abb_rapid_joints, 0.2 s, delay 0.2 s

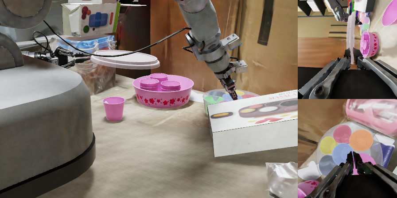R joints -29 62 -30 58 103 -2 44, 600 -282 62, 50 -17 -85, -60 -77 -20, 5. L joints 44 -39 79 -76 29 19 -79, 278 149 207, 77 -64 5, 3 -4 -100, 9. Camera -413 -821 451, 68 66 -33, 69 -72 0
T_ROB_R: MoveAbsJ [-28.9,62.0,-29.6,58.0,103.0,-2.3,43.8], vmax, fine, tool0;
T_ROB_R: g_MoveTo 5.0;
T_ROB_L: MoveAbsJ [43.9,-38.8,79.3,-76.1,28.8,19.4,-79.3], vmax, fine, tool0;
T_ROB_L: g_MoveTo 9.3;

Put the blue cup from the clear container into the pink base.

T_ROB_R: MoveAbsJ [-27.2,55.5,-27.5,74.2,105.8,-5.8,53.9], vmax, fine, tool0;
T_ROB_R: g_MoveTo 0.0;
T_ROB_L: g_MoveTo 0.0;
